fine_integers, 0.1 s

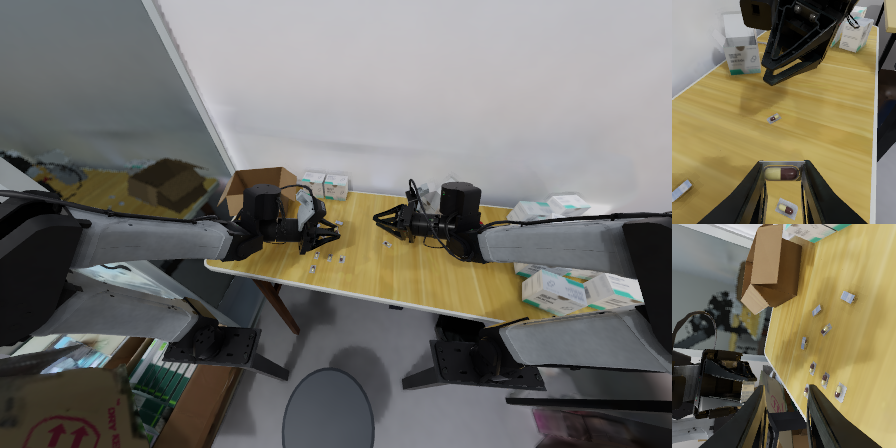R 289 -88 141, 36 89 -28, 18 -37 -91, 28. L 245 32 140, 25 -91 -33, -96 -27 1, 25. Camera -83 -11 553, 65 7 -76, 7 -100 -4
28862,-8833,14060,-18844,692,-4830,2776,24527,3182,13987,16864,-12735,11887,2488

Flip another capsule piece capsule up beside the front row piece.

29622,-11314,9810,-22992,-1404,-6222,2778,23116,5145,9270,20155,-15934,9284,1949
